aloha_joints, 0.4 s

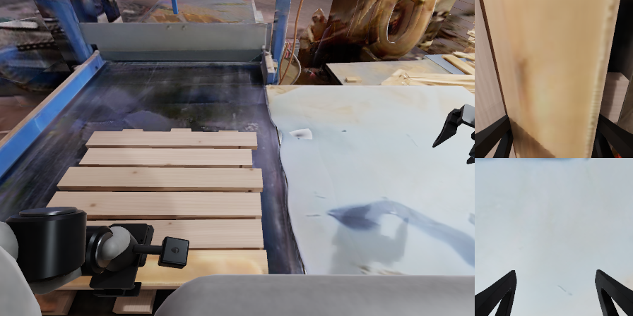R joints -68 74 -65 -72 -35 -60 -41, 450 -432 138, 15 7 -99, 57 81 15, 70. L joints -81 94 -117 -140 -7 36 -36, 227 249 34, 7 -1 -100, -100 -1 -7, 67. Torso joints 709. Base. Camera 64 60 505, 70 0 -71, 0 -100 0
[-1.411, 1.635, -2.047, -2.442, -0.119, 0.633, -0.626, 0.75, -1.188, 1.287, -1.133, -1.260, -0.605, -1.043, -0.721, 0.78, 0.709, 0.000, 0.000, 0.000]

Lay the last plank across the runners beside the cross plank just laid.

[-1.369, 1.599, -2.042, -2.419, -0.102, 0.643, -0.582, 0.35, -1.188, 1.287, -1.133, -1.260, -0.605, -1.043, -0.721, 0.78, 0.709, 0.000, 0.000, 0.000]
